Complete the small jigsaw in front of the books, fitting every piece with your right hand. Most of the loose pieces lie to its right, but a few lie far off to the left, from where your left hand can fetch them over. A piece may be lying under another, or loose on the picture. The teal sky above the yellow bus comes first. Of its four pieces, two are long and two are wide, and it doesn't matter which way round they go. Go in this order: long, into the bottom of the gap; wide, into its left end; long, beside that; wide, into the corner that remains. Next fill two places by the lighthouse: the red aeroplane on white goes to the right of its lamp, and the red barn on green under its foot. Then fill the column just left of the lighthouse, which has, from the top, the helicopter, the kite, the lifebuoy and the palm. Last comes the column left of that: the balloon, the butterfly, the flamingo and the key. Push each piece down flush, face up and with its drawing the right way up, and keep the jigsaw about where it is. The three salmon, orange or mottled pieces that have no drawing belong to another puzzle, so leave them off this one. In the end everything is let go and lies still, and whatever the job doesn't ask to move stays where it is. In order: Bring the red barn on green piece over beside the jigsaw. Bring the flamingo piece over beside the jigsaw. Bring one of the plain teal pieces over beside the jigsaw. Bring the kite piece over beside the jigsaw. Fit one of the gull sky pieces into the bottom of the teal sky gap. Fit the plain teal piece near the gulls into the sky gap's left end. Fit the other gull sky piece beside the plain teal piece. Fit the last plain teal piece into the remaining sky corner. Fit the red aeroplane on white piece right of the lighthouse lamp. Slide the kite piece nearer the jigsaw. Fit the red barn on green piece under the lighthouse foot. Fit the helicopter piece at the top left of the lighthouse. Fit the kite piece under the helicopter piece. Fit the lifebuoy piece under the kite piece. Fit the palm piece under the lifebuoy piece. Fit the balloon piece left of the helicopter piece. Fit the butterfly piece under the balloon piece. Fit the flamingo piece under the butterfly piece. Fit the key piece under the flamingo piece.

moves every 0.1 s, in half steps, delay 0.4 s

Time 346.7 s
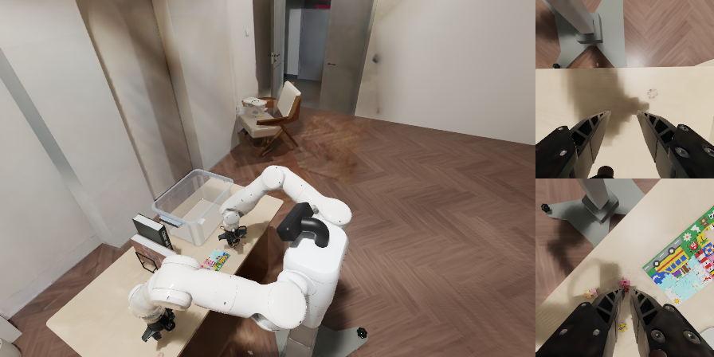C538 R456788467500600500406500465013e513669467 L401779358500600500453500411039e447652338

R440500465501476502500
R440502465500474500500
R441504464500478500500
R443508465502476506500
R443510465503474508500
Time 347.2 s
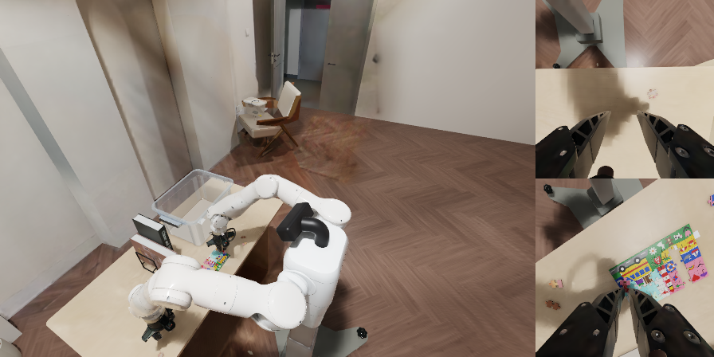C538 R442787459500600500416500446013e505674458 L401779358500600500453500411039e447652338

R455510470502478506500
R466510479503482508500
R473508487504482510500
R474508486503482508500
R480508487503484505500
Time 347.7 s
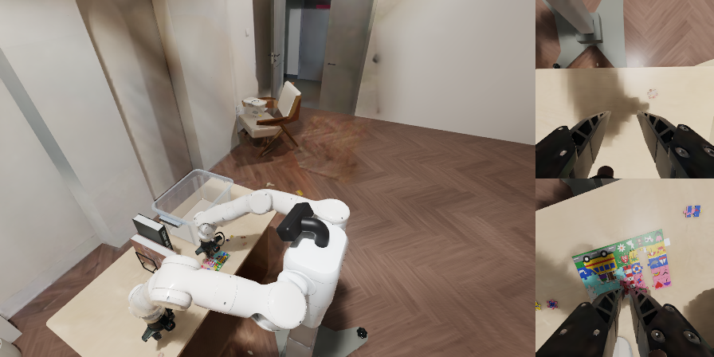C538 R428788451497600500431498428013e499684447 L401779358500600500453500411039e447652338

R485506491503490505500
R487504491503488505500
R489506493502484503500
R489506490502480503500e501514497
R490506495502482503500
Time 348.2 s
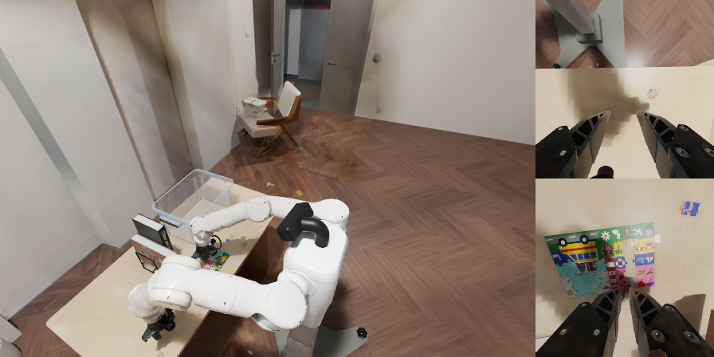C538 R422790447490600502443496418013e497688442 L401779358500600500453500411039e447652338

R494508490498494501500
R496512498
R499510498
R500504500
hold
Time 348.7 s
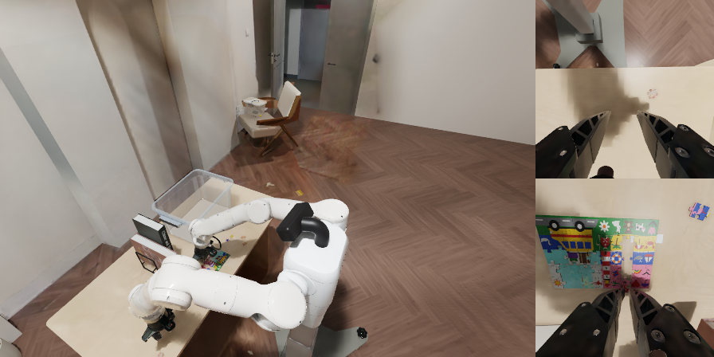C538 R419791445487599502455496411013e497690441 L401779358500600500453500411039e447652338

hold
R499498498501498502500
hold
hold
hold
hold
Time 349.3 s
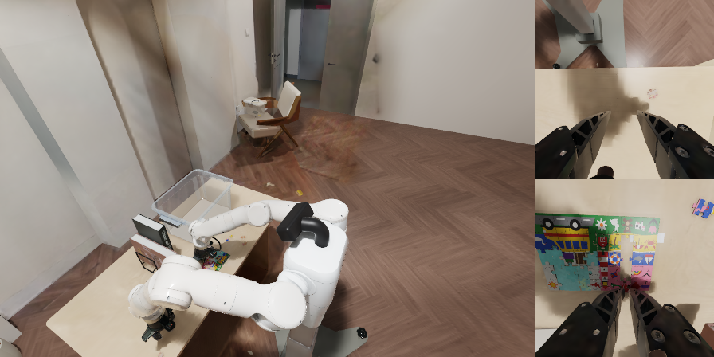C538 R419793445487599502455496411013e497693439 L401779358500600500453500411039e447652338

hold
hold
hold
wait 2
R500502500
hold
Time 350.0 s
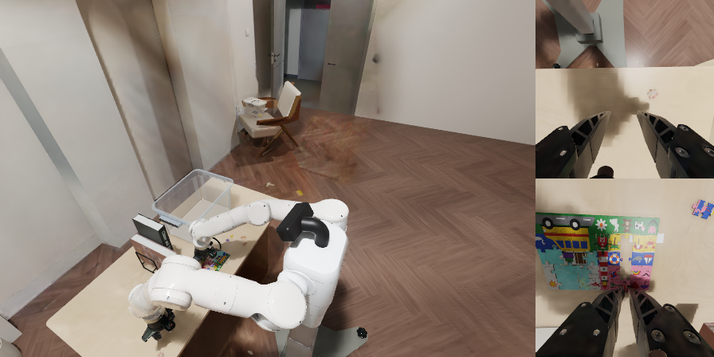C538 R419793445487599503456496410013e497692440 L401779358500600500453500411039e447652338

hold
hold
hold
hold
R500502500
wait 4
R499500498499500498514
R500500500500500500505
hold
hold
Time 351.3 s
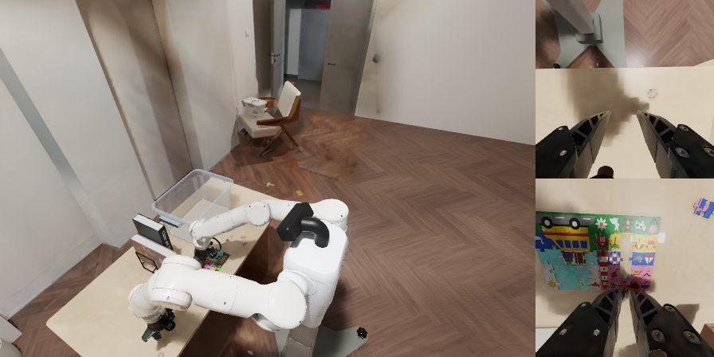C538 R419793445486599503456496410013e497692440 L401779358500600500453500411039e447652338

hold
hold
hold
R497500499
R496500500
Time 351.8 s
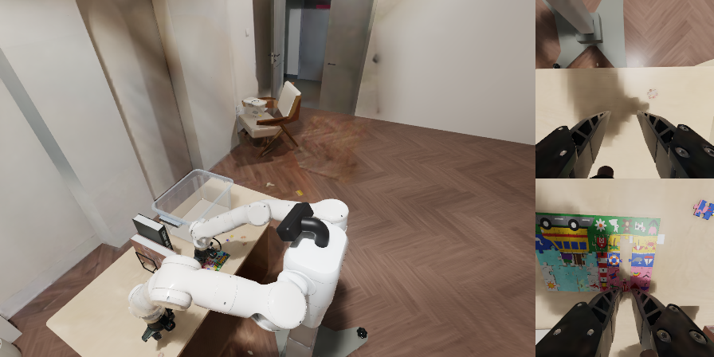C538 R419793445487599503456496410018e497692440 L401779358500600500453500411039e447652338

R499502498498500501481
R502502499500500500481
R501500502500500500494
hold
hold
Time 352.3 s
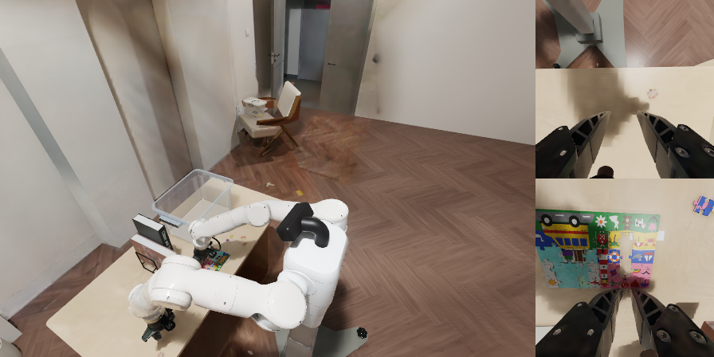C538 R418793445486599503456496410018e497693439 L401779358500600500453500411039e447652338

hold
R500504500
R503508501
R504508500
R506506498
R503504498
Re501510497
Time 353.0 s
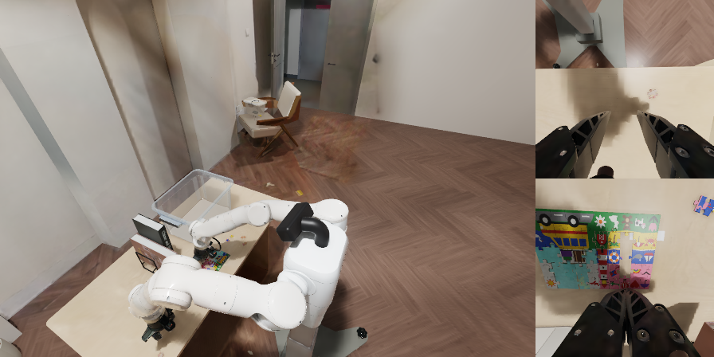C538 R418793445486599502456496410000e497692439 L401779358500600500453500411039e447652338

hold
R502504496
hold
hold
hold
